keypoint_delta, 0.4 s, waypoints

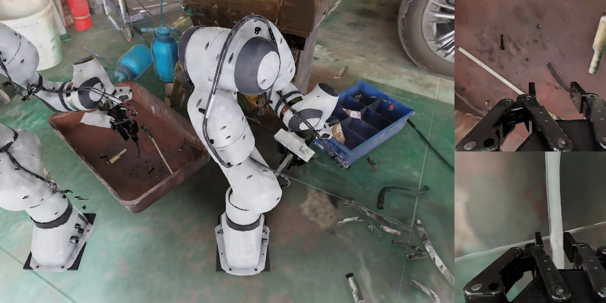R 217 895 762, -24 97 -1, -76 -18 62, 31. L -384 884 884, 24 97 -7, -88 24 41, 47. Camera 991, 0 74 68, 100 0 0

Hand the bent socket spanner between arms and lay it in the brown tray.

R415484548441485533486489491 L534451491584484469565446494
